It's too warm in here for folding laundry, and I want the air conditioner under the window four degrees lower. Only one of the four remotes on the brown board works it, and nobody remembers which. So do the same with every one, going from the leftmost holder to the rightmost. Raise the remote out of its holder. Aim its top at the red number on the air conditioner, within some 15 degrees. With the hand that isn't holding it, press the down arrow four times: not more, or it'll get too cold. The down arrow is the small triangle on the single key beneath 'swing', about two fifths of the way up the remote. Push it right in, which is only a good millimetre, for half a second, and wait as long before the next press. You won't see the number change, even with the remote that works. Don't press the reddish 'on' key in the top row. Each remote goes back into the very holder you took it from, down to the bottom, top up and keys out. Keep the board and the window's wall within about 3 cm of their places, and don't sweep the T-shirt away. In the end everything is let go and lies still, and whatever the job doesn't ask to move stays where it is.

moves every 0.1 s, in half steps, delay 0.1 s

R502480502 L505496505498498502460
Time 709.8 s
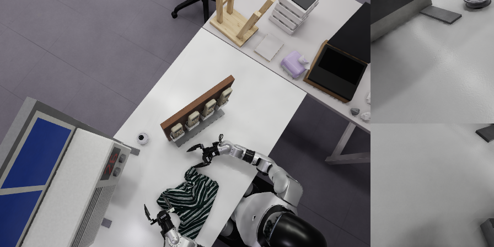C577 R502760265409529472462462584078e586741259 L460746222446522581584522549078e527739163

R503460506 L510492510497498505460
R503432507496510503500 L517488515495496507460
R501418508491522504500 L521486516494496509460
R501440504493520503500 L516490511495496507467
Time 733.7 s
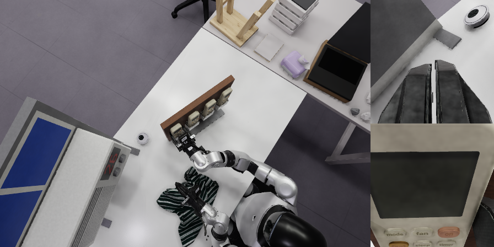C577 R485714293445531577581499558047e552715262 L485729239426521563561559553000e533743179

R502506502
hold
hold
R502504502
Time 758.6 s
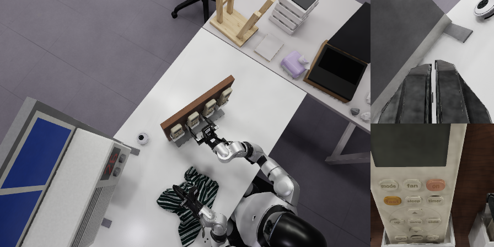C577 R511717302444529578581498559068e571725271 L483729236425521562558566548000e533743177

R542486508506492509500
R537488515505492507500
R545494524507494505500
R534492516505494507500
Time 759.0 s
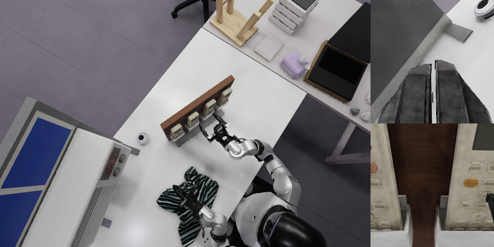C577 R519716305440524577579498562068e582727273 L483729236425521562558566548000e533743177

R527492515503494506500
R523490514503496506500
R521492514
R516496511
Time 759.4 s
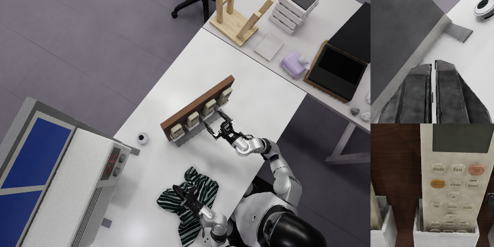C577 R522715307437521575577500564068e588727274 L483729236425521562558566548000e533743177

R517496513502500502500
R516498511
R517498513504500501500
R512496510
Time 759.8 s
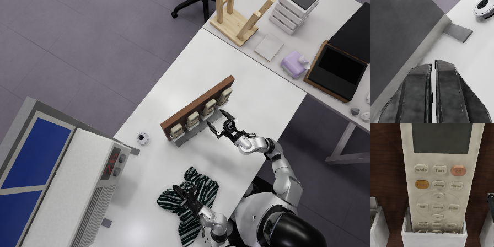C577 R525714308436520575576500565068e591727274 L483729236425521562558566548000e533743177

R510498508
R505498505
R505500503
R503502504
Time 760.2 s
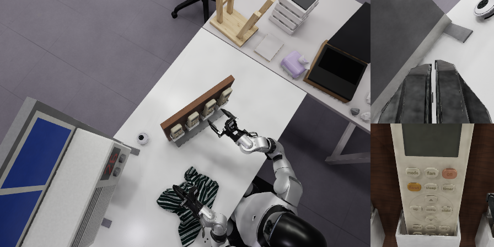C577 R525714309436519575576500565068e592727274 L483729236425521562558566548000e533743177

R503502504
R503502504
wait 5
R491500516498502500500
R481500528498504500500
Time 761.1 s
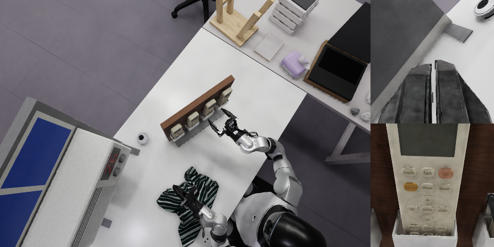C577 R526714310437519575576500565068e592727274 L483729236425521562558566548000e533743177

R480500526
R482502522500504498500
R483502517
R483500517500502498500
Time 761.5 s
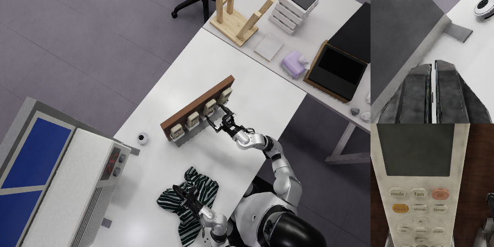C577 R523714314439520577578500562068e590726275 L483729236425521562558566548000e533743177

R485502515
R487500508
R489500506500502500500
R487496507
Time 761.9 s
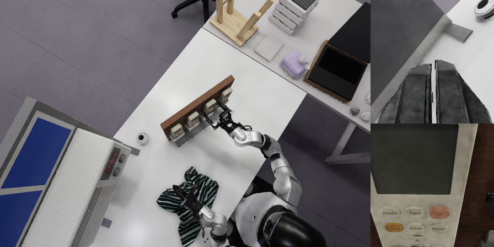C577 R522715317440521577579499561068e587725276 L483729236425521562558566548000e533743177

R485496509
R487498508
R489498504
R492496500500500500460
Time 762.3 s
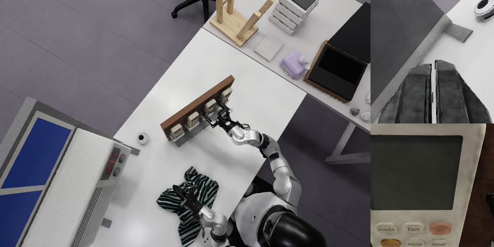C577 R520715319441521578580499560068e586724276 L483729236425521562558566548000e533743177

R493494497500500500460
R493496495500500500460
R495498495500498500460
R495498495500498502460
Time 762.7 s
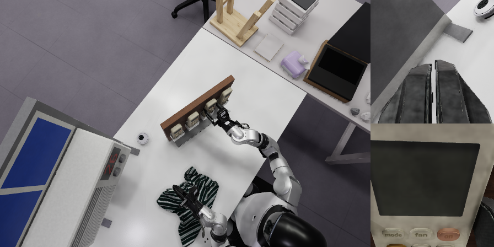C577 R520714319442521578580499560047e585724276 L483729236425521562558566548000e533743177

R495498497500498502460
R497498496
R497498496
hold
